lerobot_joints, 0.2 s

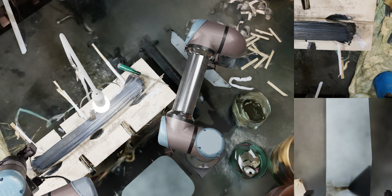R joints 30 -14 88 -163 -90 -59, 426 -716 58, 0 0 -100, 1 100 0, 88. L joints 73 -126 111 -103 -82 -15, 378 306 858, 49 -2 -87, 1 100 -2, 88. Camera -22 99 1959, 23 -21 -95, -66 -75 0
{"right_j1.pos": 30.4, "right_j2.pos": -13.9, "right_j3.pos": 87.9, "right_j4.pos": -163.3, "right_j5.pos": -90.4, "right_j6.pos": -58.6, "right_grip.pos": 100, "left_j1.pos": 72.6, "left_j2.pos": -126.0, "left_j3.pos": 111.3, "left_j4.pos": -103.2, "left_j5.pos": -82.5, "left_j6.pos": -14.9, "left_grip.pos": 100}

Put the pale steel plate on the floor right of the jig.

{"right_j1.pos": 30.5, "right_j2.pos": -24.9, "right_j3.pos": 94.9, "right_j4.pos": -159.2, "right_j5.pos": -90.4, "right_j6.pos": -58.5, "right_grip.pos": 100, "left_j1.pos": 72.6, "left_j2.pos": -126.0, "left_j3.pos": 111.3, "left_j4.pos": -103.2, "left_j5.pos": -82.5, "left_j6.pos": -14.9, "left_grip.pos": 100}
